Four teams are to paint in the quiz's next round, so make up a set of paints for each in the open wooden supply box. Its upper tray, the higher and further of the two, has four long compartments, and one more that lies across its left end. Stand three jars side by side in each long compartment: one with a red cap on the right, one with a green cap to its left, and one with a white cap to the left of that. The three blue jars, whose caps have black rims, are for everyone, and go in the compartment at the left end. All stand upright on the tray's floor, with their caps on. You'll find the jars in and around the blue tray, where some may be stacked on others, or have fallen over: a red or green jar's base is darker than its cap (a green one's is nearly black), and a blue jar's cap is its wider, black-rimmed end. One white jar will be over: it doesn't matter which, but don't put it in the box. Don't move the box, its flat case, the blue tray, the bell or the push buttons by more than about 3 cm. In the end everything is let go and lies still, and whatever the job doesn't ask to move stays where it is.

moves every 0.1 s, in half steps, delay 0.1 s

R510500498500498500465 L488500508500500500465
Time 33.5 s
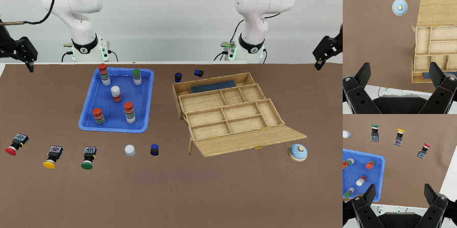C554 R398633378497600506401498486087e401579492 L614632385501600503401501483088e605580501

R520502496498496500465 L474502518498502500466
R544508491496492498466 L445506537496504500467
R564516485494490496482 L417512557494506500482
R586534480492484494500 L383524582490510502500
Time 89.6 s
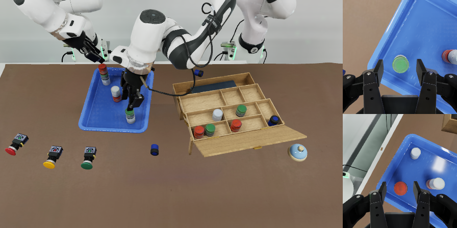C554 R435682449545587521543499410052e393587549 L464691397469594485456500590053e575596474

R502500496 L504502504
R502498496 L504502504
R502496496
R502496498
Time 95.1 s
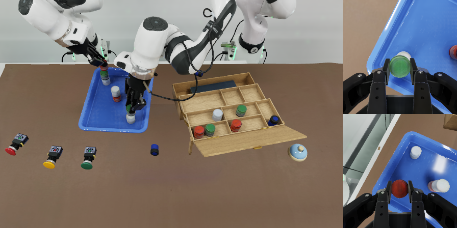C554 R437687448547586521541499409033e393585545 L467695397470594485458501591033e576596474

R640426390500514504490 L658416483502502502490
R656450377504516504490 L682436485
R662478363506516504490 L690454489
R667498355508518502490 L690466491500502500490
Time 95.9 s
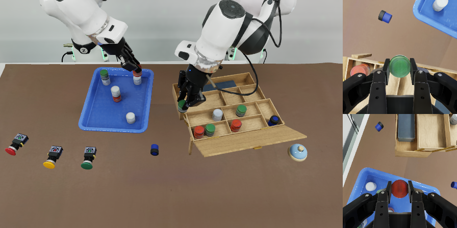C554 R477670420548587508522497402033e400578521 L516676386469594487461500592033e594583493

R683528351506520498490 L684494481498500502490
R683534351506520498490 L680498481
R671542357506516500490 L666504483500500504490
R660548363504514502490 L652508483
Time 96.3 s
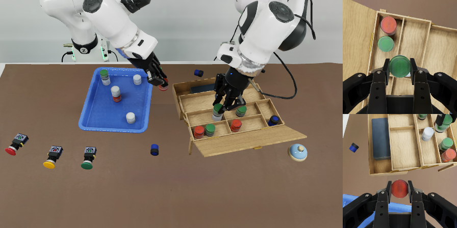C554 R498669405550586504511498401033e409578502 L542675382470594487462500593033e598581499

R636550378504510502490 L622512486
R618552392502508502490 L600514488
R590548414 L564512495
R567544431 L540512497
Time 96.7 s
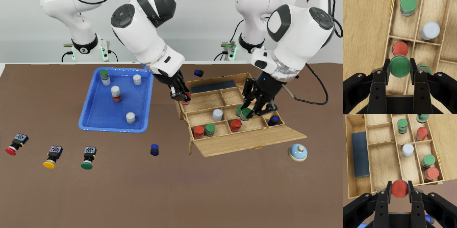C554 R518672390550586502504500400033e418584483 L566676378470595488463500593033e601580499

R545540449 L516508500
R531536461 L502506502
R521534468 L496506502
R516534472 L496504502
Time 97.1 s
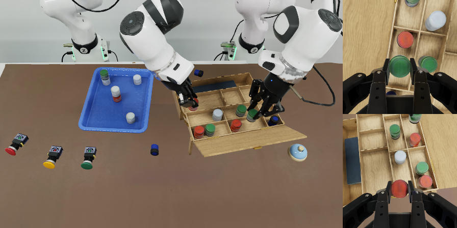C554 R523673386551586502503500400033e421587478 L570677378470595488463500593033e601580499

R516536474 L496504502
R516538474 L498504502
R516538478
R514536482
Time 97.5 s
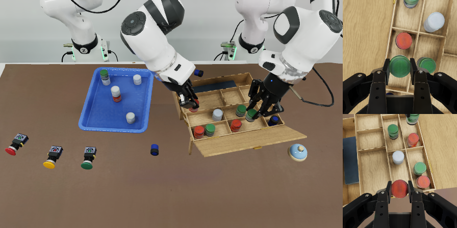C554 R524673385550586501503499400033e422588477 L570678378468594488463499593033e602580499

R510530490
R504518496
R500506500
R496496504
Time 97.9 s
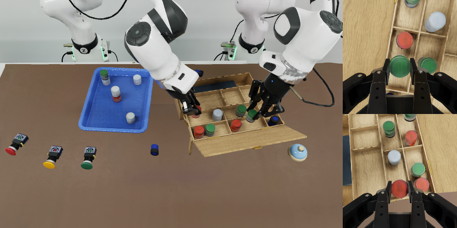C554 R526678382550587502504500400033e424591473 L570678378468594488462499593033e602580499

R496492506
R494492506
R492494506
R492496506
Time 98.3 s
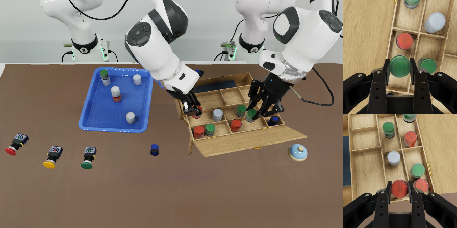C554 R526678382550587502504500400033e424591472 L570678378468594487462500593033e602580499

R492496506
R492496506
R492498506
R492500508
R492502508
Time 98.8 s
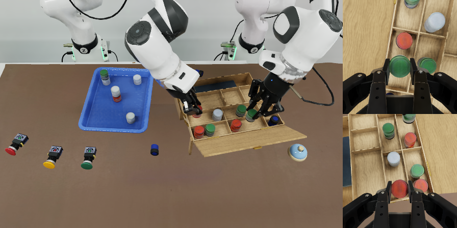C554 R526677382550586501503500400033e424591473 L570678378468594487462500593033e602580500

R492504506
R494502504
R496502502
hold
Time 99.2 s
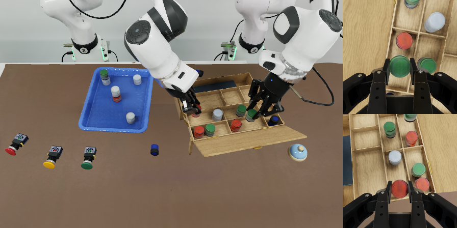C554 R526677383550587502503500400033e423590473 L570678378468594487462500593033e602580500

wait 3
R500520500 L500522498
R500540500 L500544498
R500556500 L500560498
R504566494 L498570496
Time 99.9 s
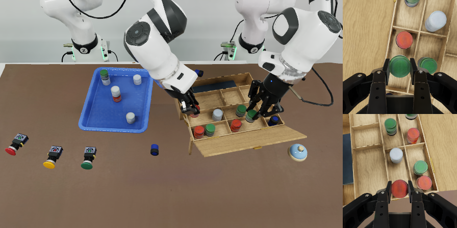C554 R524680384549587502503501400033e423590473 L570680378468594487462500592033e601580499

R510560490 L498562494
R514550488 L496550492
R518534486496498494490 L496532490
R516524484496498494490 L496518490
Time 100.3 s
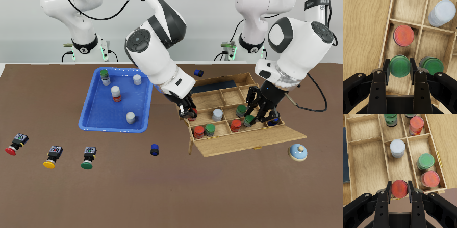C554 R523686385548588502502501400033e424591473 L570688379468594487461500592033e601581497

R516516484496496494490 L496510490
R516512486498496494490 L496506490
R516512486498496494490 L496506490
R516512486498496494490 L496506490
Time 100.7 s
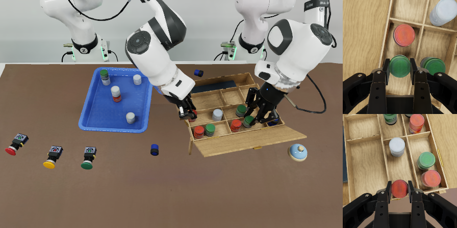C554 R523687385548588502502501400033e424591472 L570689379468594487461500592033e602581496

R516510486498498494490 L496506492
R516508488 L496504492
R514502490 L496500492
R512496494 L496498492
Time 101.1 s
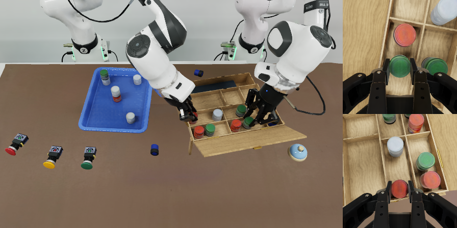C554 R524689384549587501503500400033e424592471 L570690379468594487462500593033e602581495

R508496496 L496496496
R504496500 L498498500
L498498502
hold
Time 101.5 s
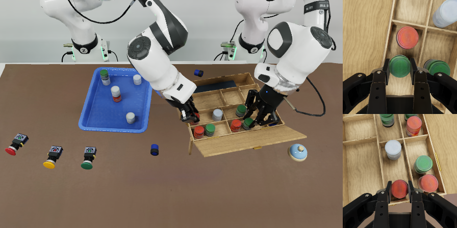C554 R525689383550587501503500400033e425593470 L570690377468594487462500593033e602581494

R498498504
R498498504
R498498502
R498498502
R498498502
R498500504
R498500504
R496500502500500500514 L502500502500502500514
R498498502500500500509 L502500502500502500509
R498498502500500500509 L502500502500502500509
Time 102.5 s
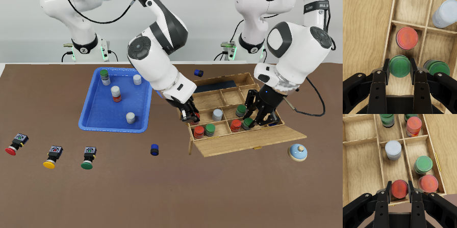C554 R526689383550586501503500400036e425593470 L570690378468594487462500593037e602581494

hold
hold
hold
hold
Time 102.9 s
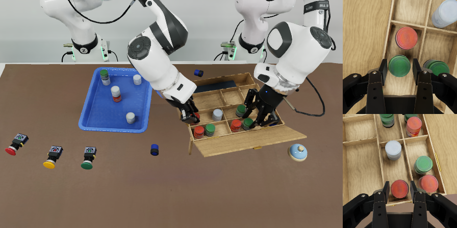C554 R526689383550586501503500400041e425593470 L570690378468594487463500593042e602581494

hold
hold
hold
hold
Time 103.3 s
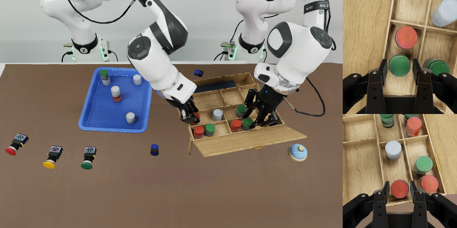C554 R526689383550586501503500400041e425592470 L570690378468594487463500593042e602581495

hold
R496488502 L500482502
R496478502 L500466502
R490454506 L480442516
R482436508 L459424531
R450432525500498504511 L417430565500500498511
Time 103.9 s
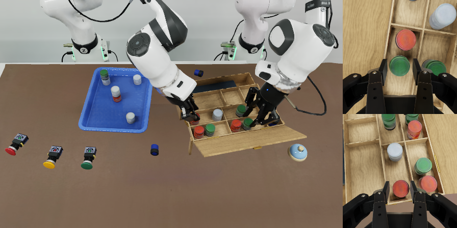C554 R525685383550586502504500400041e424591472 L569686378467594488464499593042e601581496

R419436541500498506511 L380446592500500496511
R391458556500498508511 L356474611500502496510
R371482570500498508500 L348500625500502496500
R363502576498496510500 L354518627498502496500
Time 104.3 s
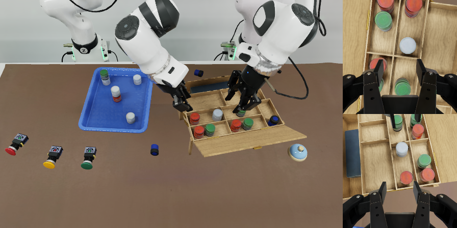C554 R519676387549587503506500400052e420587478 L554677386466594489467499595053e599580504

R359516579498496512500 L360528620496502498500
R361522580496496512500 L362534616496502498500
R365526578496496510500 L362536612496502498500
R365528578496494510500 L362540610494502498500
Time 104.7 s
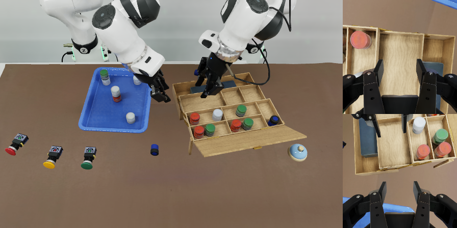C554 R498677398545589505509501400052e412580492 L526681406466594493473498596053e596579511

R367528576498494510500 L360540608494502500500
R367530574498494510500 L358544607494502500500
R371530574496496510500 L356550603496504500500
R371532572496496510500 L354556599498504500500
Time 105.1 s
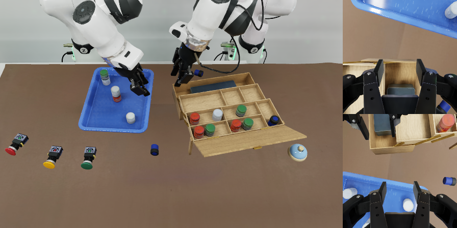C554 R480682408540591507514501401052e407578505 L504685423466594493477499597053e593579513

R373534572496496510500 L352562595498504500500
R379532568496496508500 L356560585498504500500
R383532562494496508500 L357556579
R399526552494496508500 L373546564500504502500
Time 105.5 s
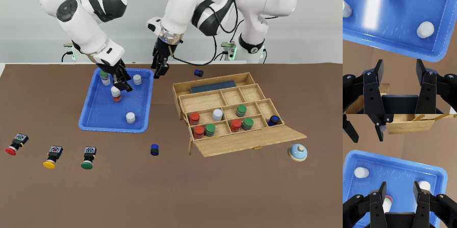C554 R463687417537592508516502401052e403577515 L485693439468594493481500598053e589580508

R413522544494496508500 L387540552
R435514531494498508500 L413532534
R450510521496498508500 L434524523
R464504509496498508500 L456514511
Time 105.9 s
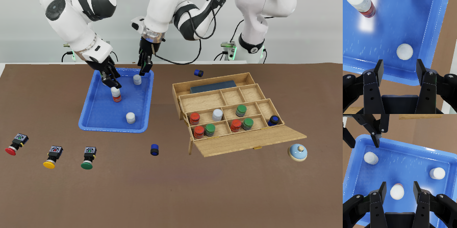C554 R454691424537593508517501402052e400578523 L472698447468595494483500598053e585583498

R472500502496498506500 L472508504
R476498498496498506500 L480504500
R478498496496500506500 L484502500
R480498498496500506500 L484502500
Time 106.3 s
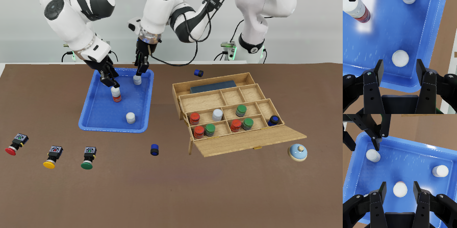C554 R452692425536593508518501402052e399578524 L469699449467594496483498599053e583584495

R480498498496500506500 L484502500
R482496498496500506500 L486504502
R488496498 L490504502
R494496500 L494504500
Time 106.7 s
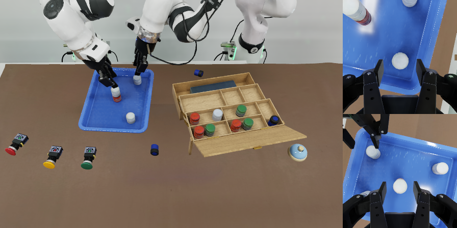C554 R449692425534594507519500402052e399578525 L467699449467594494482500598053e583584495

L498502498
hold
hold
R502502498
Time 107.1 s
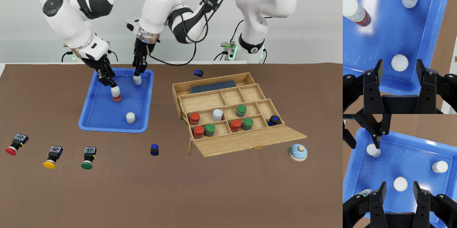C554 R449691425534594506519500402052e399578526 L467700449467594494482500598053e582585494

R502502498
R504502498
R504502498
R504502498
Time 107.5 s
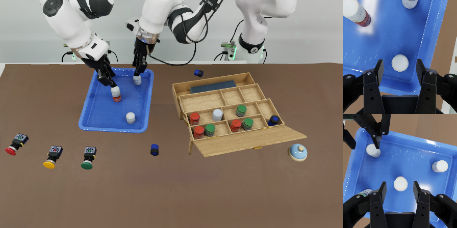C554 R449691425534594506518500402052e399578526 L467700449466594494482500598053e582585494

R504502498
R504502498
R504524500 L502520500
R504544500 L502540500
R504560500 L502558502
R506570500 L502572502
R510562496 L500566504
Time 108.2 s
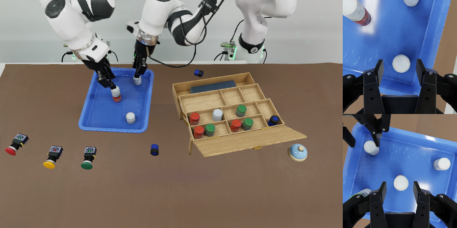C554 R448695425532595504517499401052e399578525 L467703448467594493482501598053e581586492

R512552494504496494500 L500554504
R514534492504496492500 L500532504
R514522492502496492500 L502516502
R514512492502496492500 L502504502
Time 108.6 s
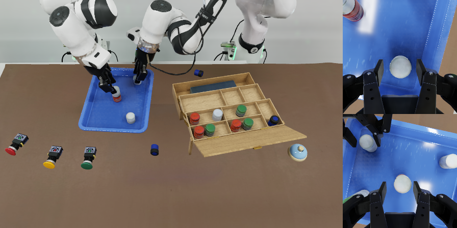C554 R447701426531595505517500401052e400578521 L467711449467594494482500598053e579588487

R514508494500496492500
R516506494502496492500
R516506494502496492500 L504500500
R512508494502496494500 L504500500
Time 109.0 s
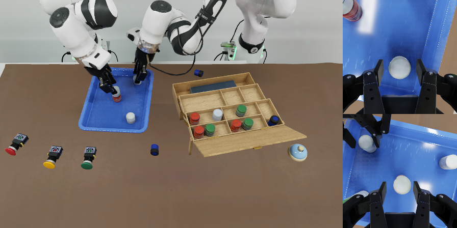C554 R448702426532595505517500401052e400578520 L466711449467594495482499598053e578588487

R508506494 L506500500
R504504492 L506500500
R504500492 L506500500
R502496494 L506500500
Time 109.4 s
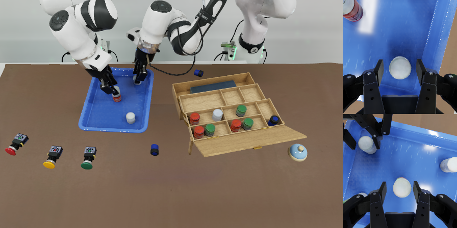C554 R449703425534594506518500402052e401577518 L466711449466594494482500598053e578588487

R502496496 L504500502
L504498502
R500498504
R500498504
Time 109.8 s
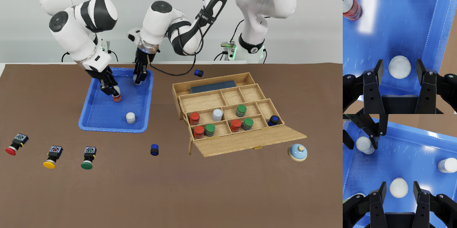C554 R449703424534594506518500402052e401577517 L467711449466594494482500598053e578588487

R500498504 L502496500
R498498504
R498498504
R498498504
R498498504
R498498504
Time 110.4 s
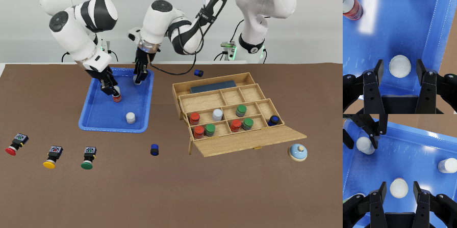C554 R449703424534594506518500402052e401577517 L467711449466594494482500598053e579588487

hold
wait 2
R498498502498502500467 L500502500500500500467
R498498502498502500467 L500502500500500500467
R498498502498502500467 L500502500500500500469
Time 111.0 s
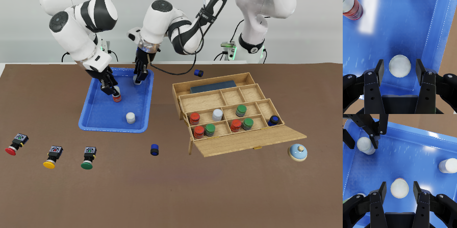C554 R449703425534594507519500402044e401577517 L467711449467594494482500598044e579588487

R498498502498502500484 L500500498500500500484
R498498502498502500487 L500500498500500500487
R498498502498502500487 L500500498500500500487
R498498502498502500487 L500500498500500500487
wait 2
